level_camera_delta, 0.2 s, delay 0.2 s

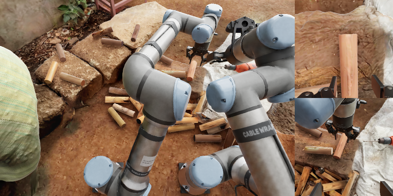R 295 524 472, 1 87 50, 100 -1 -1, 88. L 280 773 686, -3 99 -11, 94 0 -33, 57. Camera 964, 0 86 50, 100 0 0

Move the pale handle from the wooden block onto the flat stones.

L496524499500500500499
